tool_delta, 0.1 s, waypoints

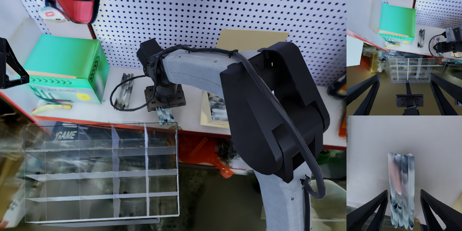R -19 529 358, -5 97 24, 98 0 21, 67. L -287 239 210, -2 89 45, 100 -1 6, 98. Camera 550, 1 86 52, 100 -2 0

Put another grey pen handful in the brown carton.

R500499502500500500497 L500500500
